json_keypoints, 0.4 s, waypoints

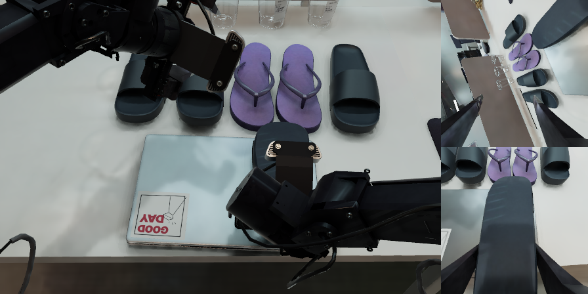R 235 -94 81, 68 -4 -73, -6 -100 0, 87. L 376 34 281, 62 -47 -63, -50 39 -78, 87. Camera -119 12 674, 62 -1 -79, 0 -100 1
{"right": {"points": [154.0, -89.0, 169.1, 238.5, -40.2, 81.1, 232.0, -147.2, 80.9]}, "left": {"points": [301.4, 90.3, 356.4, 349.5, 55.1, 239.3, 402.5, 13.7, 322.3]}}

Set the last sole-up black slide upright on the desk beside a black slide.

{"right": {"points": [154.9, -89.2, 166.2, 238.1, -67.1, 78.4, 234.9, -120.5, 78.2]}, "left": {"points": [301.6, 90.3, 356.4, 349.5, 55.1, 239.1, 402.8, 13.4, 322.8]}}
